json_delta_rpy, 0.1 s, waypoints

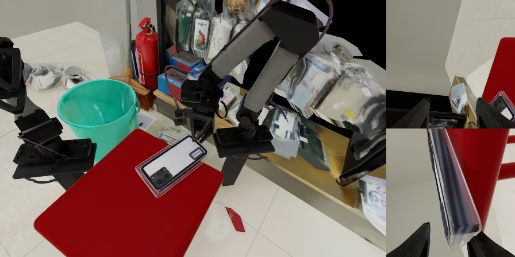R -70 -109 415, -86 45 -25, 17 -22 -96, 33. L -125 219 640, -80 -58 -15, -5 32 -95, 41. Camera -415 2 861, 65 -18 -74, -18 -98 9

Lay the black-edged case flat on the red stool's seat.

{"right": {"position": {"x": 1.1, "y": 13.2, "z": 20.9}, "rotation": {"roll": 2.0, "pitch": 2.0, "yaw": -0.4}, "grip": 0.20}, "left": {"position": {"x": -0.1, "y": -0.4, "z": -0.5}, "rotation": {"roll": -0.2, "pitch": 0.0, "yaw": 0.2}}}
